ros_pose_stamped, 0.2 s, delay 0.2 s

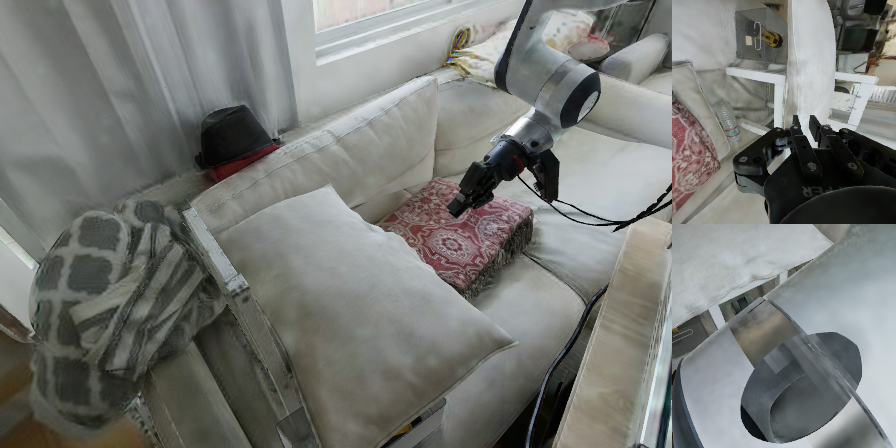R 446 -36 409, 29 81 -51, 14 49 86, 20. Camera 253 535 925, 49 -52 -69, -77 -64 -6
pose: {position: {x: 0.4461, y: -0.0362, z: 0.4094}, orientation: {x: 0.135, y: 0.857, z: 0.488, w: 0.093}}
gripper: {position: 0.0204}

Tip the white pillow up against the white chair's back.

pose: {position: {x: 0.4727, y: -0.0153, z: 0.3534}, orientation: {x: 0.120, y: 0.810, z: 0.565, w: 0.098}}
gripper: {position: 0.0075}
